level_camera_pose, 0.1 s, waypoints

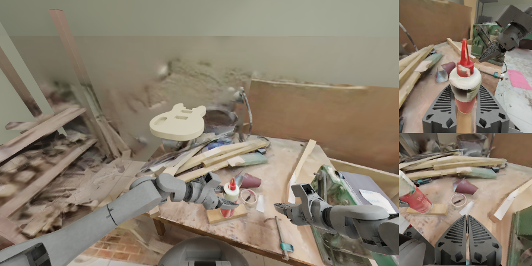R 345 623 364, -15 79 60, 97 0 25, 3. L 143 599 391, 78 57 27, 33 0 -94, 73. Base. Camera 740, 0 55 84, 100 0 0
R586656341485579560597500525003 L536650348578557527533500406073 B500500500

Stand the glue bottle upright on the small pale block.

L536650348578557526533499405100
